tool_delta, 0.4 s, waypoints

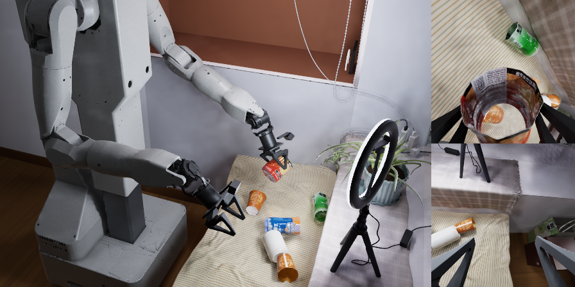R 63 996 1034, 72 59 -38, -36 -15 -92, 89. L 254 1155 1533, 41 85 -34, 35 -49 -80, 81. Base. Camera 1323, 0 56 83, 100 0 0

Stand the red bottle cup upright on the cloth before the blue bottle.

R500500500500500500501 L425523492486523539495 B500500500
